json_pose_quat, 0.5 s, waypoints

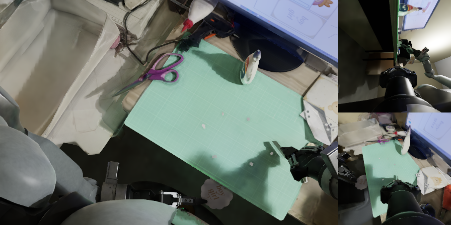R 360 -109 39, 21 49 -85, 91 -41 0, 1. L 159 -11 -4, 51 -86 -2, 0 -2 100, 1. Camera 84 40 1016, 21 13 -97, 53 -85 0
{"right": {"position": [0.360, -0.109, 0.039], "rotation": [0.152, -0.806, -0.523, -0.230], "gripper": 0.001}, "left": {"position": [0.159, -0.011, -0.004], "rotation": [0.675, 0.690, 0.182, 0.188], "gripper": 0.001}}

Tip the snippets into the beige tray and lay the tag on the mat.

{"right": {"position": [0.358, -0.110, 0.037], "rotation": [0.152, -0.807, -0.523, -0.230], "gripper": 0.000}, "left": {"position": [0.160, -0.013, -0.003], "rotation": [0.677, 0.687, 0.186, 0.189], "gripper": 0.000}}
